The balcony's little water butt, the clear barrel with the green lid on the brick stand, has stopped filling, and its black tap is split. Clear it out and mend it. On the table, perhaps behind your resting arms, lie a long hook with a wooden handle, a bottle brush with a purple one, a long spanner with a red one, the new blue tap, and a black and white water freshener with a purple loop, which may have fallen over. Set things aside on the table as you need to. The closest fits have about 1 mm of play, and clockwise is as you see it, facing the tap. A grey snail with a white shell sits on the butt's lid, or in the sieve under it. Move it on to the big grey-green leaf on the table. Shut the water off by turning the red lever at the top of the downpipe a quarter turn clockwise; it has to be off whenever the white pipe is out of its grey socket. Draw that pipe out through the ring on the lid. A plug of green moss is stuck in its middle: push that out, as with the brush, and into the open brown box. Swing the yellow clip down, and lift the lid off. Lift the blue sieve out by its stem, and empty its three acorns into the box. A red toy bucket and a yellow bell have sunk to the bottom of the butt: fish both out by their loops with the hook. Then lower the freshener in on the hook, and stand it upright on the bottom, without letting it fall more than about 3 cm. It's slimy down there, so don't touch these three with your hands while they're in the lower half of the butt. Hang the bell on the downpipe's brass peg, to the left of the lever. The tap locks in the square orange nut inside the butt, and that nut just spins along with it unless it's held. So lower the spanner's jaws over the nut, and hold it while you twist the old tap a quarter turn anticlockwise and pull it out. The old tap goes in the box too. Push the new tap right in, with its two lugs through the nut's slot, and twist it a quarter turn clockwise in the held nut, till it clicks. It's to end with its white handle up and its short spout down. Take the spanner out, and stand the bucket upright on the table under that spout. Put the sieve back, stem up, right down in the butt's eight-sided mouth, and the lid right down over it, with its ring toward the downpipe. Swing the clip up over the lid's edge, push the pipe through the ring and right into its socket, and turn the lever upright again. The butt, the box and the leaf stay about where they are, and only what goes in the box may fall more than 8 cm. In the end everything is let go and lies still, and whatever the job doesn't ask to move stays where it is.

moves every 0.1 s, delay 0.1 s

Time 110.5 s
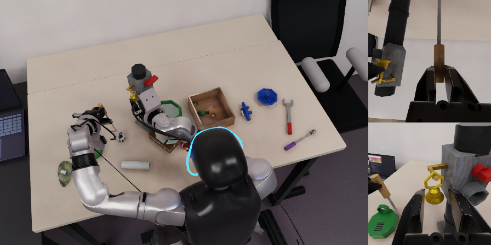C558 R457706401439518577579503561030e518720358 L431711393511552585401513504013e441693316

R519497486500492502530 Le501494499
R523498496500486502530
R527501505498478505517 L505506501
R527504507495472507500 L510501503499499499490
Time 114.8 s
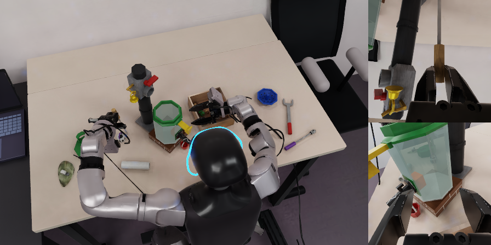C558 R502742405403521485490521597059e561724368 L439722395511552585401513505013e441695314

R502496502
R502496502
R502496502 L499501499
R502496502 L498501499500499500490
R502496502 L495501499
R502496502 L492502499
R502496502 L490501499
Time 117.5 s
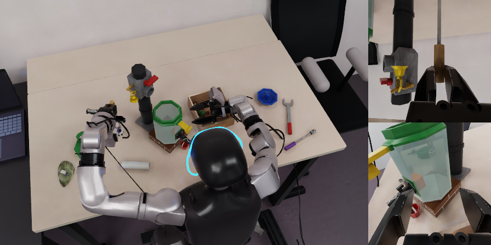C558 R503741406403520486490521597059e561724368 L440709395506552585400500507013e441691314

L522461479507518499490
L527457474509520500490
L531457474509520501490
L532458474510517504490
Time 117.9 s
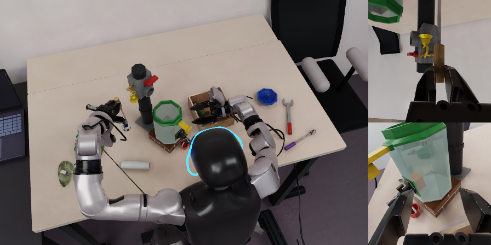C558 R503741406403520486490521597059e561724368 L448694387525543587404501528013e442688310

L534460475510516505490
L537462485513516503490
L540462496515517500490
L540472508513517493490
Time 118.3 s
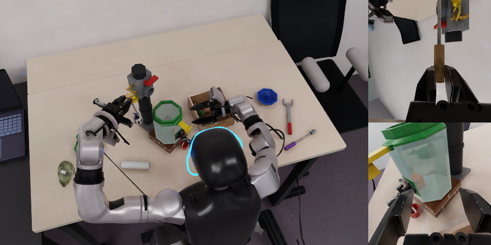C558 R503741406403520486490521597059e561724368 L460679380541531586412491546013e443687307

L541480515510518488490
L529498515502512488490
L521509512497508492490
L510519510494504497490
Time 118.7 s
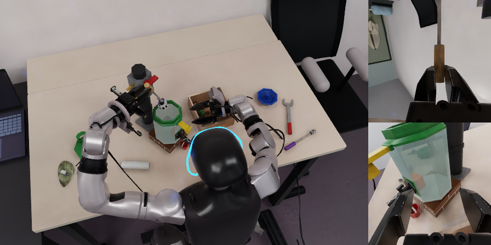C558 R503741406403520486490521597059e561724368 L473674385559518578421494561013e443687313

L505524510493502500490
L501526510493501501490
L500526510493500502490
L500526510494500502490
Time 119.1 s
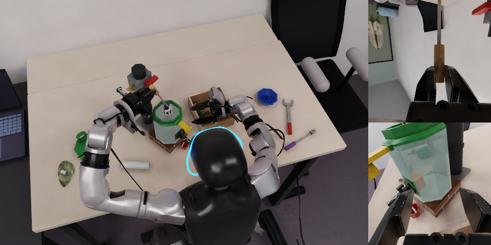C558 R503741406403520486490521597059e561724368 L476681388562522575423500564013e442688316

L500526509494500502490
L500526510494500503490
L500525510494500503490
L498526510494500502490
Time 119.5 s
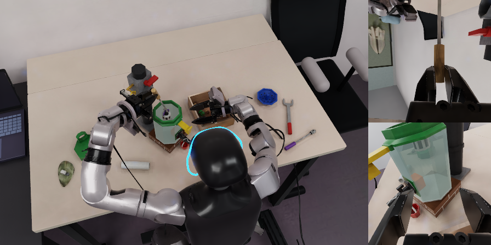C558 R503741406403520486490521597059e561724368 L476689391562529573423503564013e442690318

L496527510494500501490
L495528509495500500490e499512508
L495528509495500500490e499512508
L496523509497500500490
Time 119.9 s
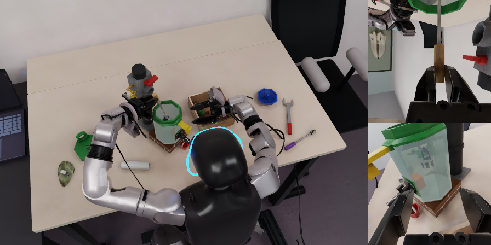C558 R503741406403520486490521597059e561724368 L475700394562536569424508564013e442692321

L497519509498500500490
L496519507
L497515505497500501490
L498507503
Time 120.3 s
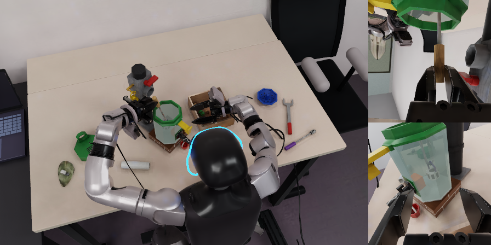C558 R503741406403520486490521597059e561724368 L474707397563538568424511564013e442696323

L499504501
hold
hold
hold
